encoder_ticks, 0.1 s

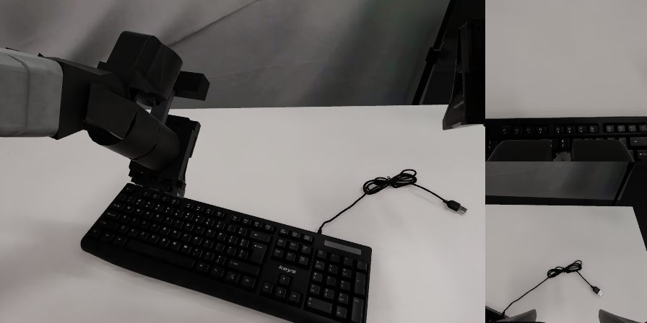R joints -1 72 71 -41 1 -1, 338 -299 229, 75 -3 -66, -2 -100 2, 74. L joints -29 103 72 -24 -2 -7, 369 86 92, 51 -24 -82, -37 -93 4, 0. Camera 27 -7 459, 74 -1 -67, -3 -100 -2
2041,2867,2857,1587,2061,2037,74,1715,3218,2865,1770,2021,1968,0

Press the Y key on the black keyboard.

2041,2867,2857,1587,2061,2037,74,1717,3206,2874,1731,2012,1969,0
